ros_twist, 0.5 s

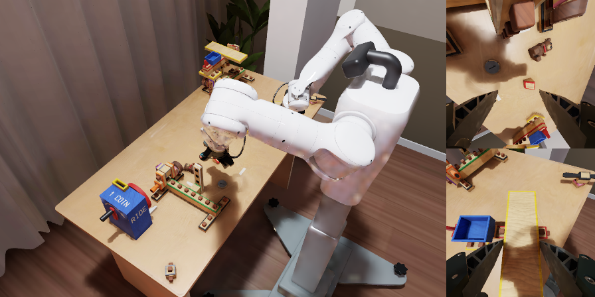R 347 -269 82, 36 -37 -86, -82 -56 -11, 63. L 423 100 102, 22 -31 -92, 93 -23 30, 75. Camera -79 816 1036, 39 -58 -71, -83 -56 0

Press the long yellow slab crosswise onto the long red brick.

right_twist: {linear: {x: 0.024, y: -0.037, z: -0.013}, angular: {x: -0.01, y: 0.02, z: 0.01}}
right_gripper: {position: 0.022}
left_twist: {linear: {x: 0.000, y: 0.000, z: 0.000}, angular: {x: 0.00, y: 0.00, z: 0.00}}
left_gripper: {position: 0.076}
